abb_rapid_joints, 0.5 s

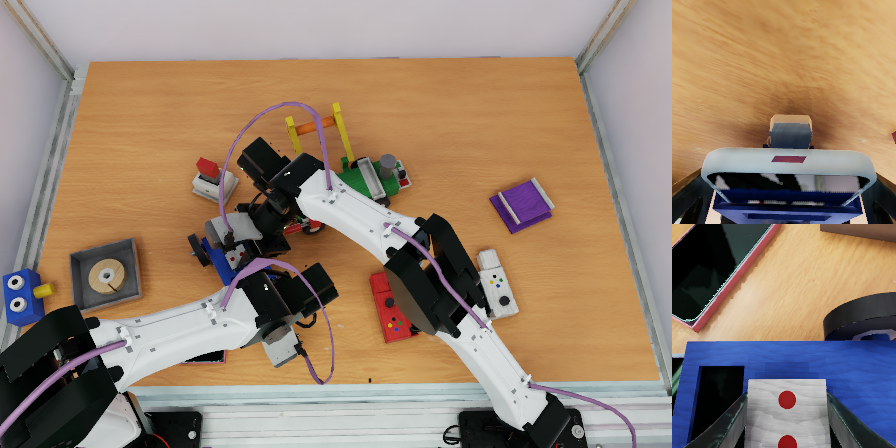R joints 45 145 125 -54 -44 -67, 288 164 56, -37 62 -69, 87 49 -2, 36. L joints -57 95 53 -45 -26 94, 212 120 42, 38 21 -90, -50 87 -1, 76. Camera 0 -3 863, 40 -1 -92, -1 -100 1
T_ROB_R: MoveAbsJ [45.4,145.1,124.6,-53.6,-43.9,-66.5], vmax, fine, tool0;
T_ROB_R: g_MoveTo 35.8;
T_ROB_L: MoveAbsJ [-56.8,95.5,52.6,-45.1,-25.5,94.3], vmax, fine, tool0;
T_ROB_L: g_MoveTo 75.6;

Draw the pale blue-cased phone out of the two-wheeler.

T_ROB_R: MoveAbsJ [45.2,145.4,125.0,-52.1,-43.6,-65.2], vmax, fine, tool0;
T_ROB_R: g_MoveTo 20.5;
T_ROB_L: MoveAbsJ [-71.4,97.4,55.5,-52.6,-24.7,79.0], vmax, fine, tool0;
T_ROB_L: g_MoveTo 60.9;
